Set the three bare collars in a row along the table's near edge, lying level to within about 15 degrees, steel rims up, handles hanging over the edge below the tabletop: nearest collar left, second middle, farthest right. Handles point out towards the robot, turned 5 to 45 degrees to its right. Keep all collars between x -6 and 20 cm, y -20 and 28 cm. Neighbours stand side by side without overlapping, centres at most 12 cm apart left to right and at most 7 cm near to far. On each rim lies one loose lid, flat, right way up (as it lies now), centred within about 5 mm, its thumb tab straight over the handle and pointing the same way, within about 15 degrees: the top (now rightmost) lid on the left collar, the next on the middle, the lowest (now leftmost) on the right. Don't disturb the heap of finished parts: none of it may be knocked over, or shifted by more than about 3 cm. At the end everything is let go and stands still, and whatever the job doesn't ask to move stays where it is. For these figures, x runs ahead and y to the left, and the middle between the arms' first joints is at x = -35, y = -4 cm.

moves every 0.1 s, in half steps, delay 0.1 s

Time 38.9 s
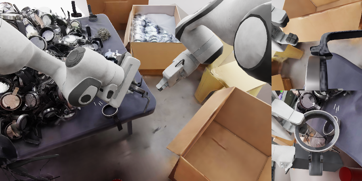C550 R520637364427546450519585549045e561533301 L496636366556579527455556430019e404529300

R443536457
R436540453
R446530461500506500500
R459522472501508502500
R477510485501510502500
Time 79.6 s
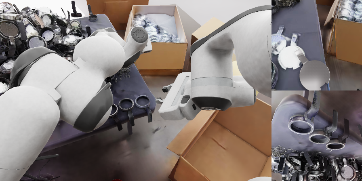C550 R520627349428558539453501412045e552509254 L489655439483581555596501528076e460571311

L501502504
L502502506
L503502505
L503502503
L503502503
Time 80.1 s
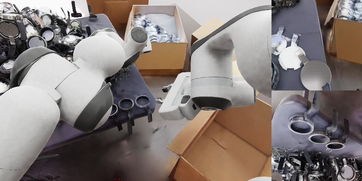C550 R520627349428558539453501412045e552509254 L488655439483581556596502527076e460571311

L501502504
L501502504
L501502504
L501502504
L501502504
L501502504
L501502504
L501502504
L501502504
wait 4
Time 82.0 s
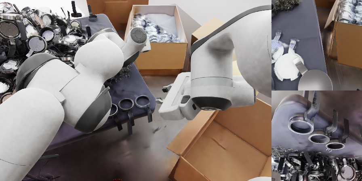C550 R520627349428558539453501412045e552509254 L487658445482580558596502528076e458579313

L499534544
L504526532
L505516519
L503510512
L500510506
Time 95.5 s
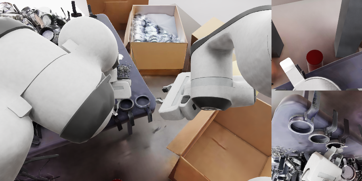C550 R520627349428558539453501412045e552509254 L468660355503576435400504499056e465547295

L499524504
L498526507
L498524507
L498522509
L496520509
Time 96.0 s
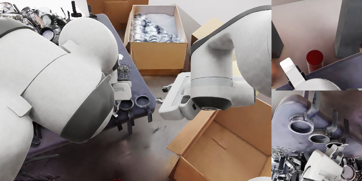C550 R520627349428558539453501412045e552509254 L469662354504575434400504499056e465547295

L498520509
L498518509
L498518509
L498518507
L500514506
L500510506
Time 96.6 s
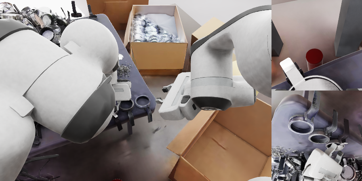C550 R520627349428558539453501412045e552509254 L468663355503576435400503499056e465548295

L502504506
L502500506
L502500506
L502502506
hold
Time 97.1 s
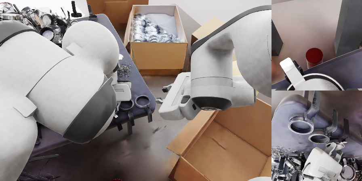C550 R520627349428558539453501412045e552509254 L468664355503576435400503499056e466549296

hold
hold
hold
hold
L498500499500500500514
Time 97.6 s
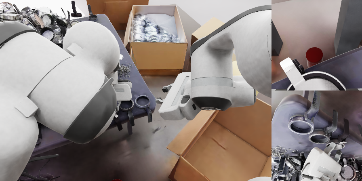C550 R520627349428558539453501412045e552509254 L469664356503576435400503499056e466549296

L498500499500500500508
hold
hold
L499496498
L501496498
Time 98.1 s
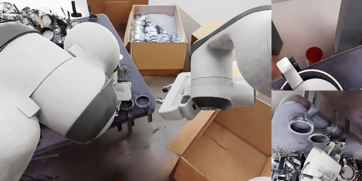C550 R520627349428558539453501412045e552509254 L468664356503576436400504499062e466550296

L501496498
L501468498
L501440498
L502432501504516499500
L505432503510532499500
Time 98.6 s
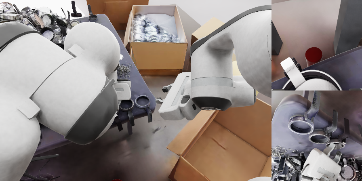C550 R520627349428558539453501412045e552509254 L468663356503577436400503500062e466549295

L506436507512546499500
L507442511515552500500
L509446518516554498500
L508450523516554498500
L507452527515554496515
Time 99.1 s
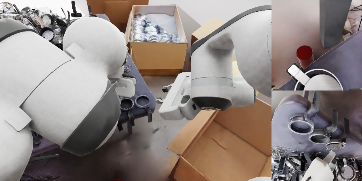C550 R520627349428558539453501412045e552509254 L470655360487581443404504528062e468545290

L506452531515554496515
L507454533515554494507
L507454535514554492500
L508456537512554493500
L510456539512554493500
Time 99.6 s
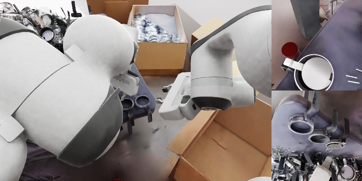C550 R520627349428558539453501412045e552509254 L473650367473587458419504559077e469543286

L511456541510556491500e475466492
L513458542510556491500e474466495
L515460541510556489500
L516464543508554490500
L514466546505554488500
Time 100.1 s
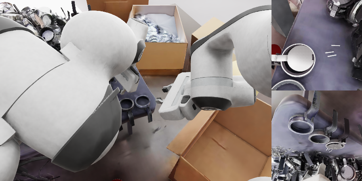C550 R520627349428558539453501412045e552509254 L476646375466591475446502584077e469542285

L513470548505554488500
L511472551505554488500
L511472551504554491500
L513470550504556491500
L514470552504556491500
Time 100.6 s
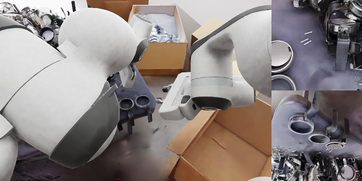C550 R520627349428558539453501412045e552509254 L479644384465593490478503598077e468542286

L514472554502556491500
L513474555502556491500
L511474555502556493500
L509476556502556493500
L509478556503556495500
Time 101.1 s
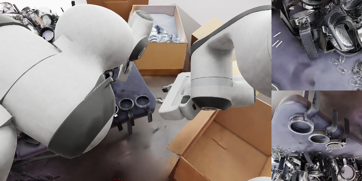C550 R520627349428558539453501412045e552509254 L482642394468595502514503599077e466542289

L509478558501556496500
L510480560501556498500
L508480562503556497500
L507484564504556499500
L507488564504556499500
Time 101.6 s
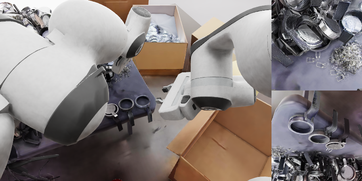C550 R520627349428558539453501412045e552509254 L483641403474596511549503587077e463543293

L507492564504556501500
L507492566506556500500
L507492566506556500500
L505490567508556500500
L505490567508554500500
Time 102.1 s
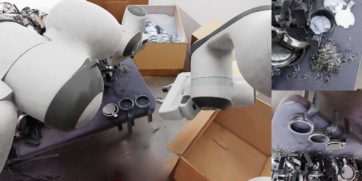C550 R520627349428558539453501412045e552509254 L484642412480596520577503564077e460546299

L505488565508554500500
L505488565509556502500
L505488565509556502500
L505486550508540500500
L507484548508536500500
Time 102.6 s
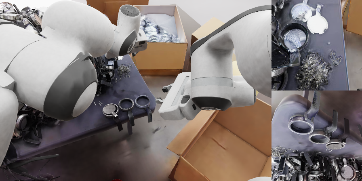C550 R520627349428558539453501412045e552509254 L483644422488596526594502534077e455550305

L507482544510534499500
L509482543510534499500
L507480535508524498500
L505480534508522498500
L505478534508522498500
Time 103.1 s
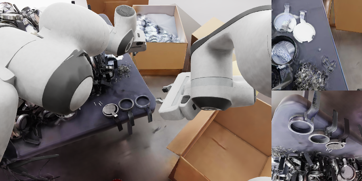C550 R520627349428558539453501412045e552509254 L483645426494596529599502516077e452553308

L505478536510524497500
L506478538510524497500
L505478536510522497500
L506476529508516498500
L507474525508510498500
